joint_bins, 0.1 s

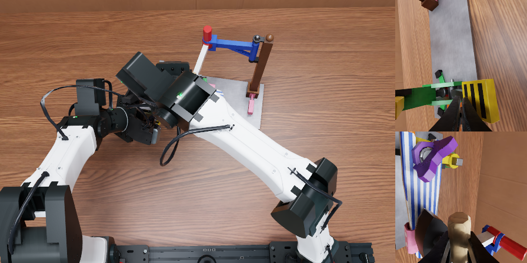R joints 52 117 120 -66 35 -47, 381 64 253, 69 -6 -72, 72 2 69, 16. L joints 0 92 51 -19 39 109, 354 144 103, 38 -64 -67, -72 24 -65, 0. Camera 27 32 912, 33 -1 -95, -2 -100 0

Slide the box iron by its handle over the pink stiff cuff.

128 128 128 128 128 128 0 128 128 128 128 128 128 0
